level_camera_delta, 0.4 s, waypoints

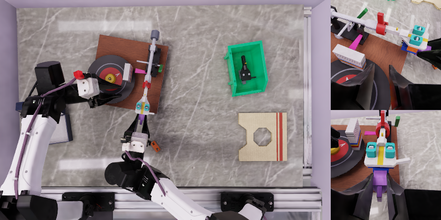R -83 722 -24, 15 11 98, 99 2 -15, 20. L -159 699 59, 95 26 16, 20 -14 -97, 24. Camera 856, -1 100 0, 100 1 0

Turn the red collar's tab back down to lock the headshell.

R502504510498499499480 L501500500500500500501
